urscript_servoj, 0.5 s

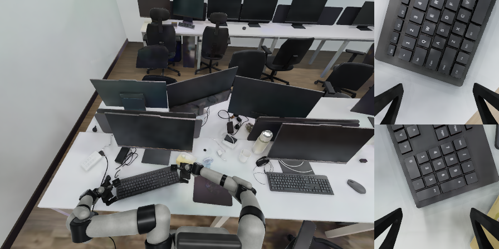R joints -44 13 -66 -87 7 47 -43, 427 109 47, -1 40 -91, 100 2 0, 89. L joints -30 91 -61 -79 33 -10 -44, 280 529 44, 22 -26 -94, -77 -64 -1, 89. Camera -50 76 1176, 64 1 -77, 5 -100 3
servoj([-0.7762, 0.2298, -1.1567, -1.5197, 0.1263, 0.8277, -0.7537]) # right
rq_move(2) # right
servoj([-0.5231, 1.5920, -1.0651, -1.3760, 0.5829, -0.1750, -0.7605]) # left
rq_move(2) # left

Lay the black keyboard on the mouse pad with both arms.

servoj([-0.8062, 0.1715, -1.1934, -1.4789, 0.1588, 0.9098, -0.7136]) # right
